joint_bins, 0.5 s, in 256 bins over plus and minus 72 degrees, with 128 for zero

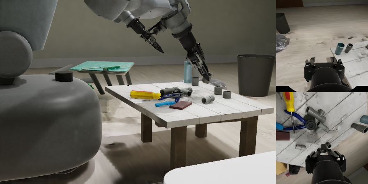R joints -18 55 -30 98 -67 0 -69, 571 -122 291, 55 4 -83, 45 83 33, 28. L joints 135 23 -68 -109 -104 2 -25, 546 303 346, 69 -12 -71, -17 -99 0, 65. Camera 46 -1171 459, 25 95 -19, 97 -26 0

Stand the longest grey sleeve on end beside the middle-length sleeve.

141 158 100 96 93 137 127 56 128 128 128 128 128 128 128 175
